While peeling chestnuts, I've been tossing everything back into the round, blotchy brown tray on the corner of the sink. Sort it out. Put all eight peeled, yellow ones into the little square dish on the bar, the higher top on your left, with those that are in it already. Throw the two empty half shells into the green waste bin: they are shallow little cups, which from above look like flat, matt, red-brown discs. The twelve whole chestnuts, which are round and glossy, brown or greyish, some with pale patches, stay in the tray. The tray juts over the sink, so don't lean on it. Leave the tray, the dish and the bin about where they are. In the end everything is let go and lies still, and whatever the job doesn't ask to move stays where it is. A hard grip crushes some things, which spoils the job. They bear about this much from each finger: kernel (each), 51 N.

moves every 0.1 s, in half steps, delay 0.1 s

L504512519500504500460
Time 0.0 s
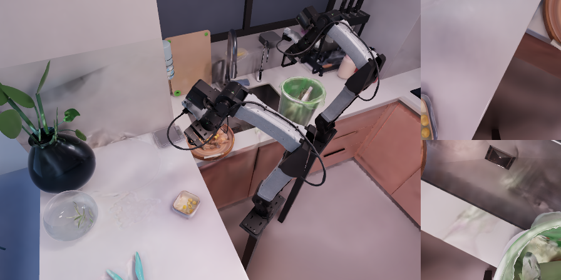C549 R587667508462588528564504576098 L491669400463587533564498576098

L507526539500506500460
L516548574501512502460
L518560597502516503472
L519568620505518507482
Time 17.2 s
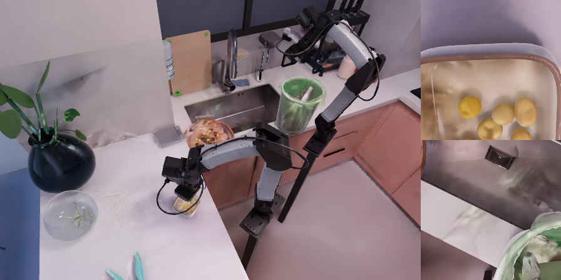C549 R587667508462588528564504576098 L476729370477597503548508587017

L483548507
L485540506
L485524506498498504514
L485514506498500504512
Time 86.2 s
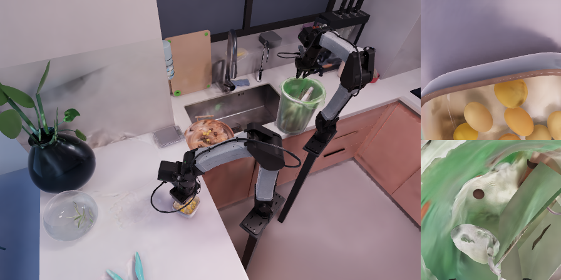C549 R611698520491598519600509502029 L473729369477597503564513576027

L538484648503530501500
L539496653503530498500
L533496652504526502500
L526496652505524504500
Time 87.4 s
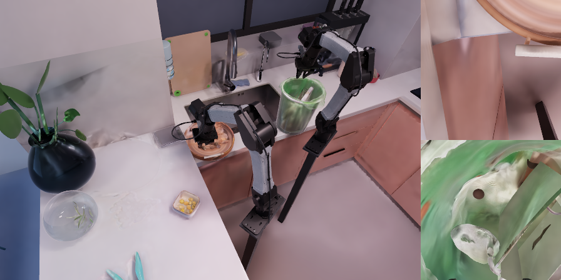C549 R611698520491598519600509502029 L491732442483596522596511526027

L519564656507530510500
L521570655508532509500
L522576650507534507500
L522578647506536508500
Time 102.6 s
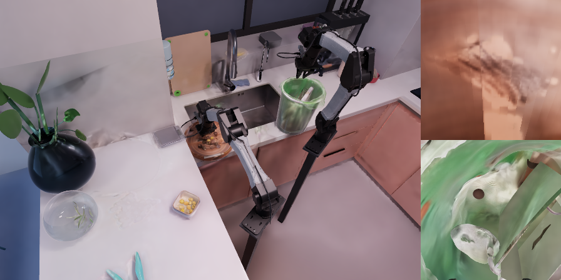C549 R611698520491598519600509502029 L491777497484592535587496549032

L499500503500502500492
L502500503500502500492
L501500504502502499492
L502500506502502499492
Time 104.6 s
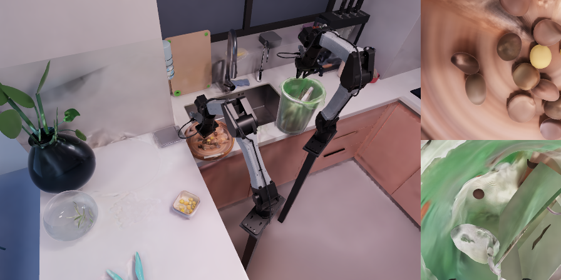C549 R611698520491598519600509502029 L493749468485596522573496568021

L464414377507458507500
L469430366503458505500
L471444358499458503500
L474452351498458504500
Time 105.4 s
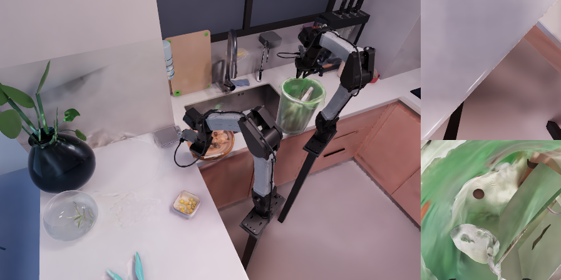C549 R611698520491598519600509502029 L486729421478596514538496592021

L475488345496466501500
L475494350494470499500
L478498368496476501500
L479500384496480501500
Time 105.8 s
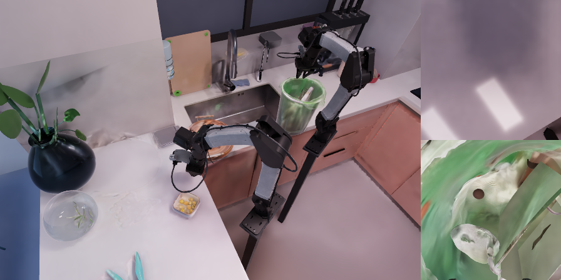C549 R611698520491598519600509502029 L481727395477597506515497599021

L483502408496488501500
L483502422497490502500
L486502437
L487502446498498504500
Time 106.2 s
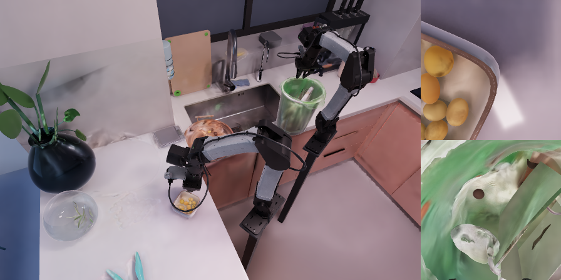C549 R611698520491598519600509502029 L479728378479598501503499600021

L486500459
L486498466499504506500
L486500473499506506500
L488500475499506506500
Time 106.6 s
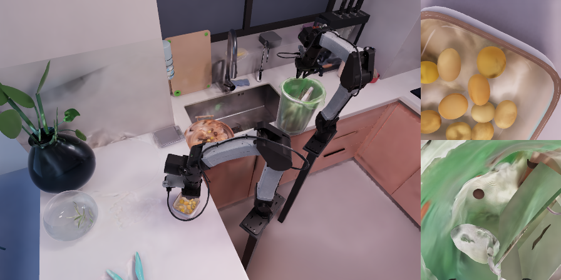C549 R611698520491598519600509502029 L479728371479598500501500600021

L486500480499506506500
L488500482501504504500
L488500489501504504500
L488500493499504506500
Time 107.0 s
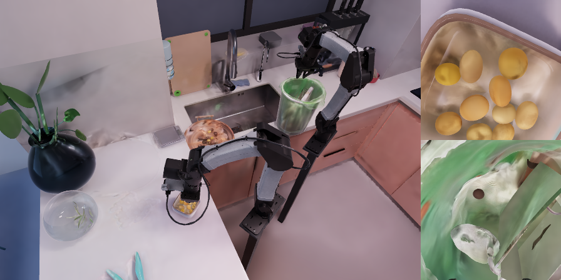C549 R611698520491598519600509502029 L478728368479598501502500600021

L489500498499504506500
L489500498499502506500
L489500498499502506500
L489500498
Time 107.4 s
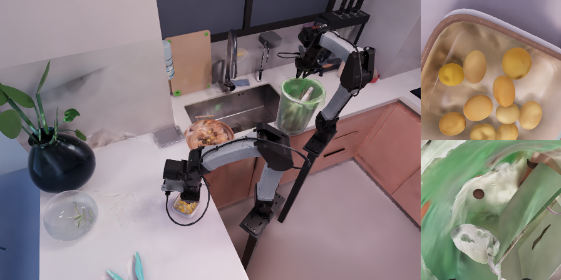C549 R611698520491598519600509502029 L478728368479598501502500600021

L491500497
L492500498
L493500497
L496500498
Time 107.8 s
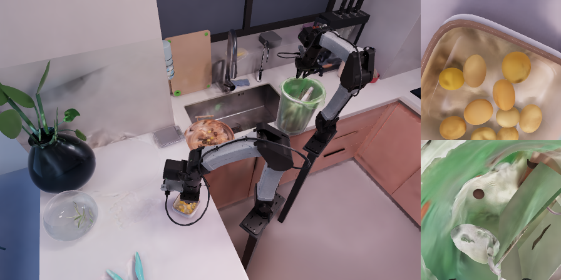C549 R611698520491598519600509502029 L478728368478598501503500600021

hold
hold
hold
hold
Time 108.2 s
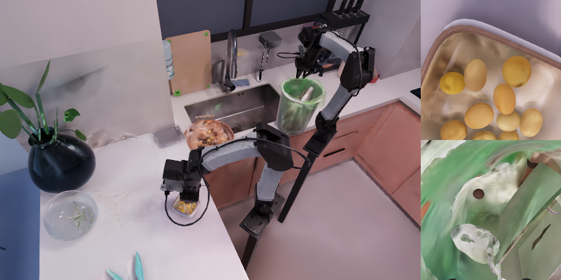C549 R611698520491598519600509502029 L477728368477597501503500600021

L509512503
L519524504
L521534505
L513534505
L499526506
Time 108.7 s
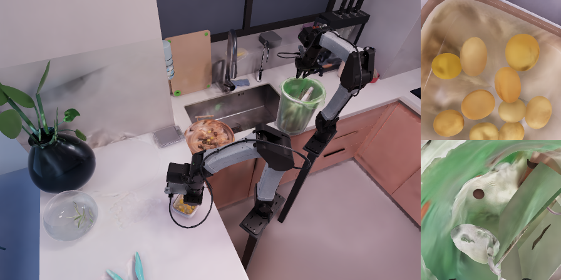C549 R611698520491598519600509502029 L481733367480598501503500600021

L492522506502500506500
L489512505502498506514
L492506506501500504512
L495488506501500502508
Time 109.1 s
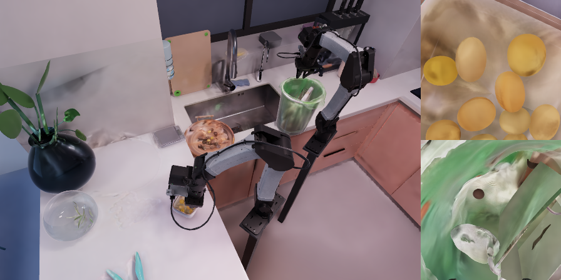C549 R611698520491598519600509502029 L481736367478597501503500600028

L498470504
L501446519500504500500
L500422532498508501500
L506432576497534502500
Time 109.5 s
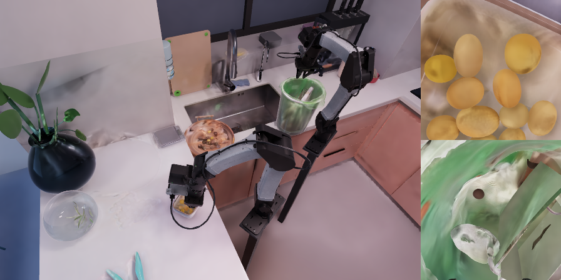C549 R611698520491598519600509502029 L481733368477597501504500600032

L520454612494556502500
L532482633490574500500
L535490636487580499500
L525492633488582503500
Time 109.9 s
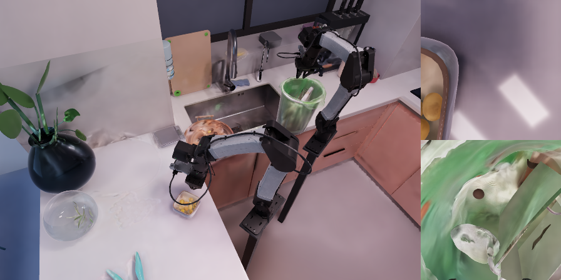C549 R611698520491598519600509502029 L484727386477597507534502594032

L516496634488582503500
L516506634487584506500
L515512635487586506500
L514518638488586508500
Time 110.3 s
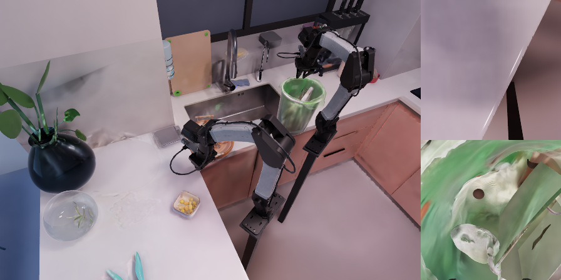C549 R611698520491598519600509502029 L490728408481597511572506569032

L511524640491588508500
L510530643491588508500
L512534642491590508500
L515540642493590507500
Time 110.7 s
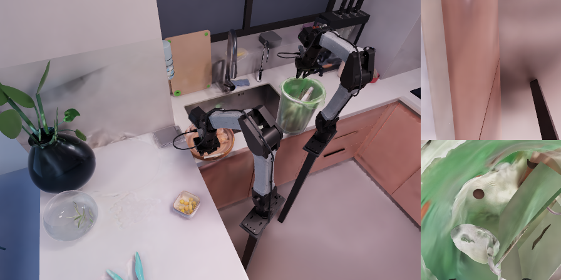C549 R611698520491598519600509502029 L494733429485598514595510530032

L518544640493592507500
L520550639493592507500
L522554640492594506500
L526558637492594506500
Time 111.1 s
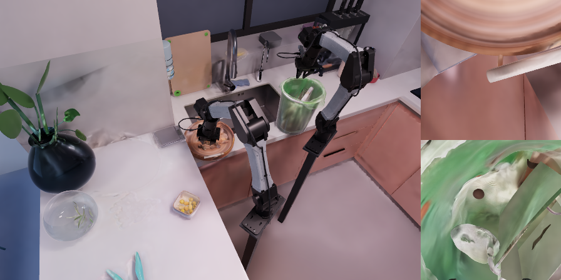C549 R611698520491598519600509502029 L496740450489598516598514485032

L531560634491594504500
L534558617488590501500
L538556605487584499500
L535552580486570497500
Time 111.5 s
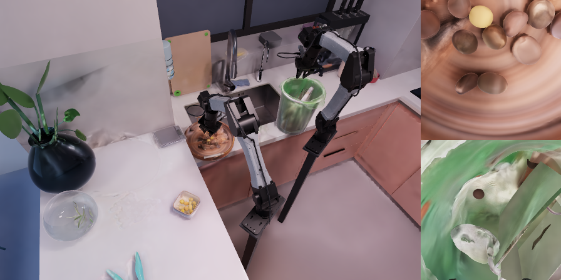C549 R611698520491598519600509502029 L497749472491598519581518444032

L536552563486558497500
L534554540487538495500
L531556525488524493500
L528556510490512492500
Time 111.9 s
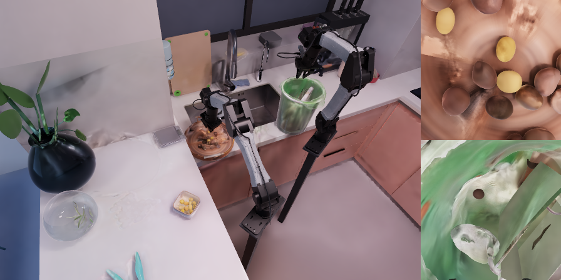C549 R611698520491598519600509502029 L499755484494598518563518425032

L523554506492508491500
L522546504493506493500
L522542507495504493500
L522536504495504493500
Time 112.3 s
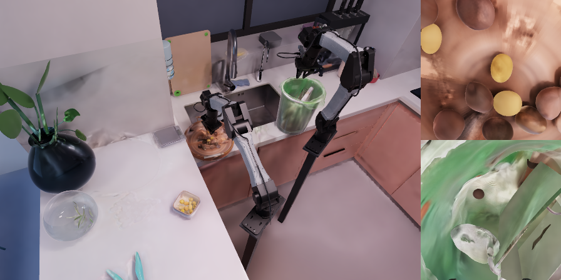C549 R611698520491598519600509502029 L499761485495599515561515422032

L521534505497504495500
L520528508498504494500
L520524508498504494500
L520520508499504496500
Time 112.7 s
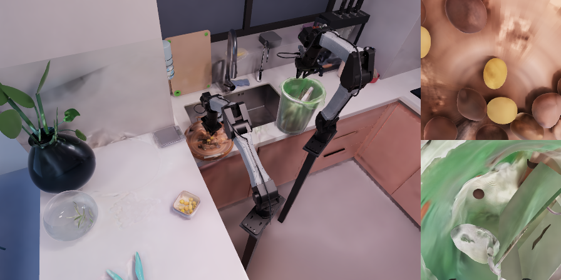C549 R611698520491598519600509502029 L499763485495599514561514422032

L520518508
L519518506498502494500
L521518505498502494500
L519518504497502495500
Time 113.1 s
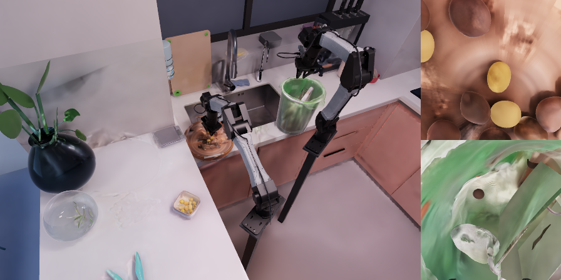C549 R611698520491598519600509502029 L500764486496599515561515422032

L516512499
L508504497
hold
L498498497
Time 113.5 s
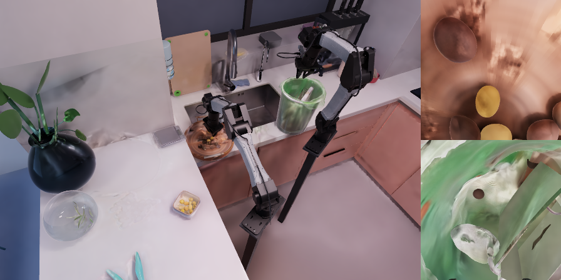C549 R611698520491598519600509502029 L502766486498599514560512421032

L496498498
L494498499
L496498501
L497498499
hold
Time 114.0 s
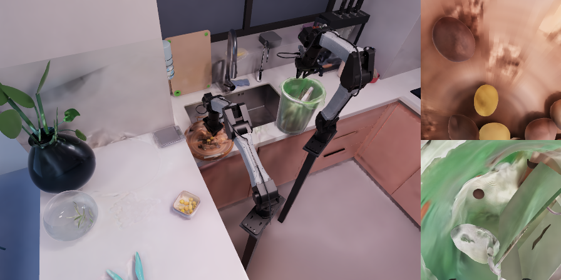C549 R611698520491598519600509502029 L502765486498599514560512421032

hold
hold
L500514500500500500495
L498528501500500500495
L498542504
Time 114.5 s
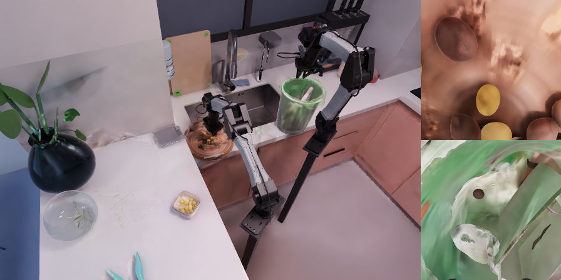C549 R611698520491598519600509502029 L502765486498599514560512421030

L498554504
L497552507
L496540512
L494524519507500503500
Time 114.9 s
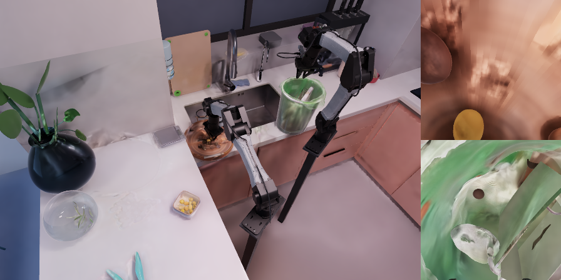C549 R611698520491598519600509502029 L503774485499599511560510420028

L494514519507500503500
L495516513
L495514511
L495508511
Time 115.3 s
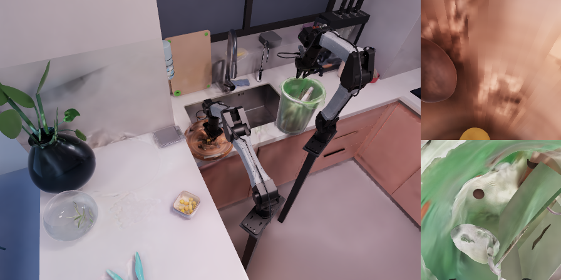C549 R611698520491598519600509502029 L502776486498599512560511421028

L495504511
L497502509
L497502507
L497502507
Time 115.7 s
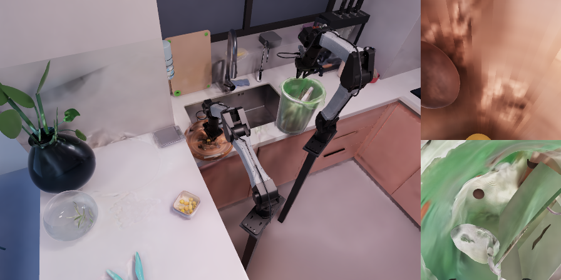C549 R611698520491598519600509502029 L502777487498599513560511421028

L497502507
L498502504503500501495
L499502503500500500495
L500502500500500500492
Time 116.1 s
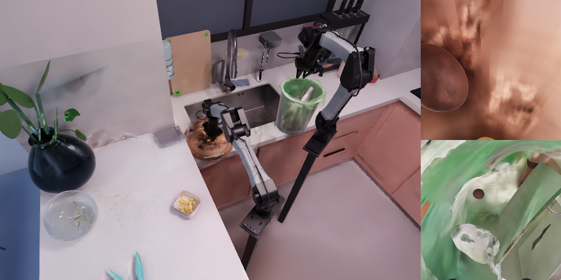C549 R611698520491598519600509502029 L502777488498599514560513421025

L502500499500500500492
L502500496499500498492
L502500496499500498492
L499490498499500498493
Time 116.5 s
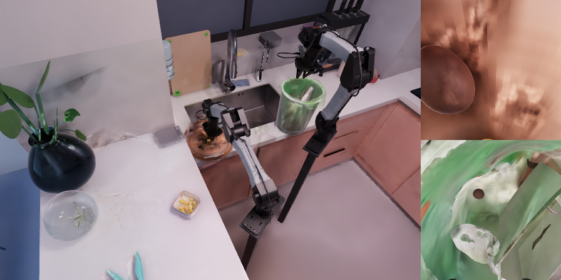C549 R611698520491598519600509502029 L502777488498599515560513421015

L499478503499500498494
L499460506500500500495
L497444509
L496438498499496498506
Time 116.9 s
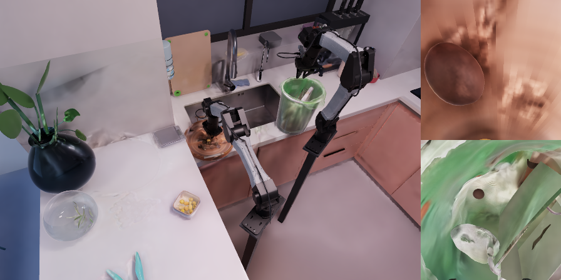C549 R611698520491598519600509502029 L502775489498599515560513421012

L490428490500492500500
L491430480500488500500
L488424475503484501500
L481420472507480503500
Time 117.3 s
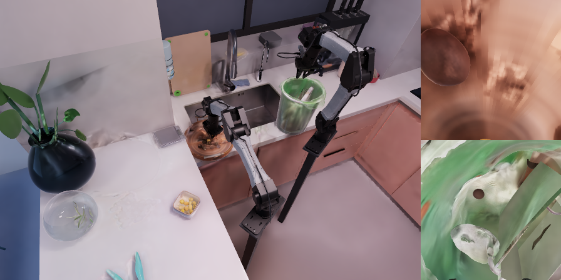C549 R611698520491598519600509502029 L502772486499599511562509422012

L478422474509476503500
L474424469512472507500
L474424465513468505500
L471416450514460507500
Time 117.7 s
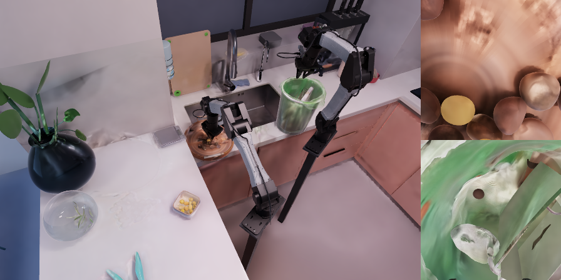C549 R611698520491598519600509502029 L502766478499600510571507430012

L465406442516454509500
L459390419517442510500
L452380402517432510500
L452378383517424510500
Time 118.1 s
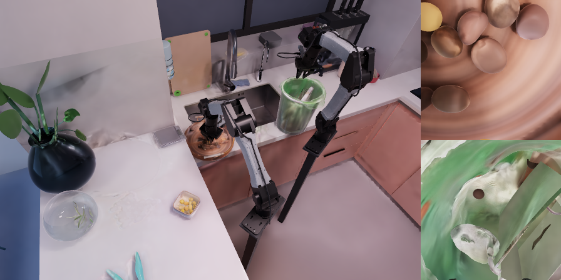C549 R611698520491598519600509502029 L500756464497599510585508448012

L449380375517420510500
L452394366514418510500
L456406361511418509500
L460422353510418508500
